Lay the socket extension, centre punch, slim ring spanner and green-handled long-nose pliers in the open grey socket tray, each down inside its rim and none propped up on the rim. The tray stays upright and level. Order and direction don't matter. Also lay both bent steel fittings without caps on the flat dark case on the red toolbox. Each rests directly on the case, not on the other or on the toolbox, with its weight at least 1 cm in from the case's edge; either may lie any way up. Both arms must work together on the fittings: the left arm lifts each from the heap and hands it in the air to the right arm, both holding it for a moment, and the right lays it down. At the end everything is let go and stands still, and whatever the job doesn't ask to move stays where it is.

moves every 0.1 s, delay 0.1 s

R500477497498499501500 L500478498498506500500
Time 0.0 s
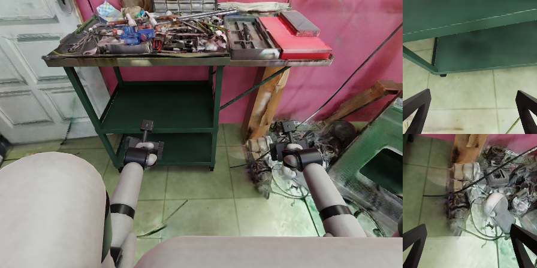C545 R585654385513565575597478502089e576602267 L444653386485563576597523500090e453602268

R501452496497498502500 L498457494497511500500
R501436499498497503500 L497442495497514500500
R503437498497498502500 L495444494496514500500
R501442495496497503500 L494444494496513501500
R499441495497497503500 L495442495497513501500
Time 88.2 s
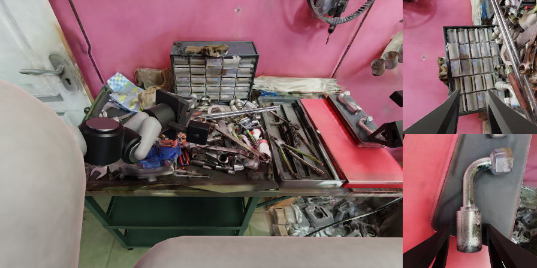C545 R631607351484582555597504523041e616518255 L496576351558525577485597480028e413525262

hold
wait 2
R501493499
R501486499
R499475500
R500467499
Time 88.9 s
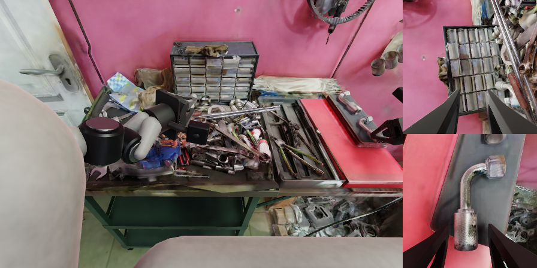C545 R632604351485582556598502522041e616517254 L496576351558525577485597480028e413525262

R492454506
R488446510
R489464509
R493486504
R496505496
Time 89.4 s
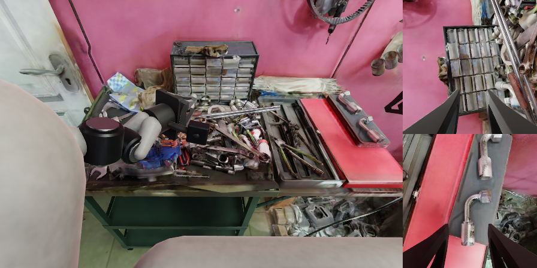C545 R630583355487580558597500522041e615510251 L496576351558525577485597480028e413525262

R496507495497500502500
R496504497
R497503497
R497502498
R497502498
R497502498
R498502498
R497502498
R497503498
R497503498
R497503498
R497503498
R497502498
R497502498
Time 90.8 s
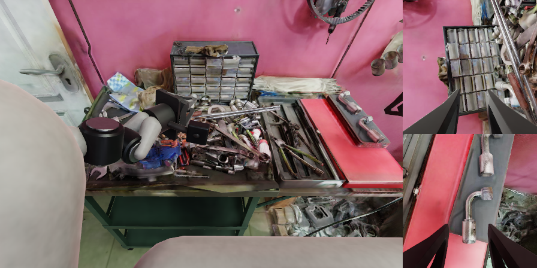C545 R630584354486582556597501522041e615510251 L496576351558525577485597480028e413525262

R498501499
hold
hold
hold
hold
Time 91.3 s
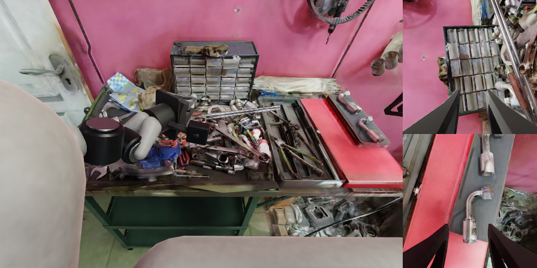C545 R630584354486582556598501522041e615511251 L496576351558525577485597480028e413525262

hold
hold
hold
hold
hold
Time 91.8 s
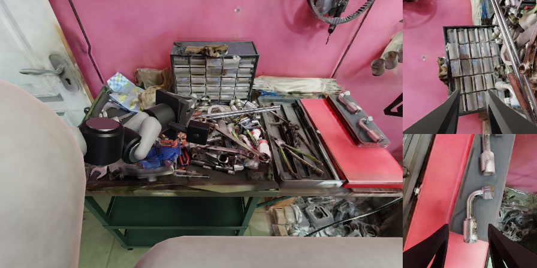C545 R630584354486582556598502522042e615511251 L496576351558525577485597480028e413525262

done
